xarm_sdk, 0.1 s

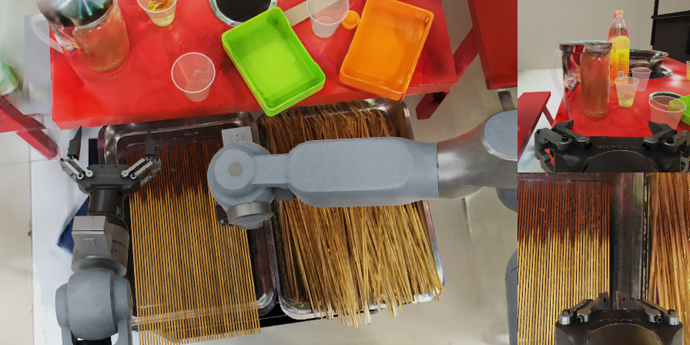R 384 25 73, 1 0 -100, -4 -100 0, 11. L 540 202 222, 94 -16 -28, -18 -98 -2, 103. Camera 117 54 1287, 28 -5 -96, -18 -98 0
right.set_servo_cartesian([384.0, 25.2, 73.2, -179.9, -0.4, -2.2])
right.set_gripper_position(90)
left.set_servo_cartesian([539.7, 201.6, 221.7, -176.4, -73.4, -13.5])
left.set_gripper_position(850)

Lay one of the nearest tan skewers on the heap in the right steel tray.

right.set_servo_cartesian([383.1, 25.4, 65.2, -180.0, -0.3, -2.2])
right.set_gripper_position(86)
